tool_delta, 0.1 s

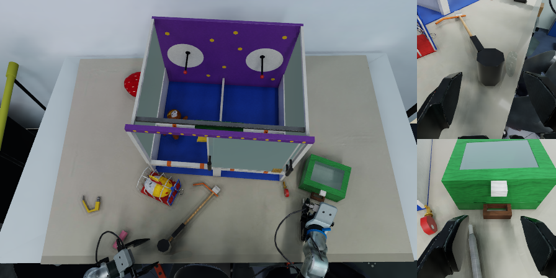R 339 991 184, 30 51 81, 93 1 -36, 61. L -193 989 40, 84 35 42, 46 -3 -89, 70. Camera 1044, -1 92 39, 100 1 0

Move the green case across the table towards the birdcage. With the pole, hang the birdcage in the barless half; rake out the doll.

R500500500500500500501 L499500501499500499499
